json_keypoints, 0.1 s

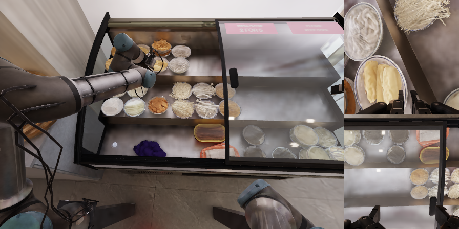R 373 -467 492, 47 2 -89, 0 100 2, 88. L 805 154 157, 42 -22 -88, -78 39 -48, 13. Camera 115 -20 798, 49 4 -87, 4 -100 -2
{"right": {"points": [317.7, -468.9, 598.4, 373.3, -520.8, 491.2, 373.6, -413.3, 493.3]}, "left": {"points": [754.7, 181.1, 262.7, 792.5, 160.7, 149.4, 818.5, 147.6, 165.3]}}

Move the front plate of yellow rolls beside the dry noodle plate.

{"right": {"points": [317.7, -469.0, 598.5, 373.3, -520.9, 491.2, 373.7, -413.3, 493.3]}, "left": {"points": [763.9, 178.5, 246.2, 802.0, 158.1, 133.0, 828.2, 144.9, 149.1]}}
